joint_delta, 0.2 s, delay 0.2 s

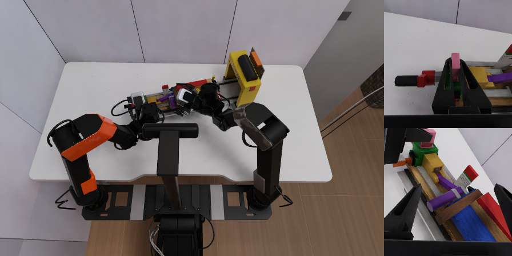R joints 38 110 -50 -45 19 -32, 354 15 136, 50 82 -28, 84 -38 39, 97. L joints -51 105 -37 -46 60 -24, 353 143 126, 95 20 -26, 22 -97 6, 9. Camera -178 -37 896, 46 -2 -89, -1 -100 2

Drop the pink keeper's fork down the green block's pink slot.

R500500500500500500501 L500508500520495497491
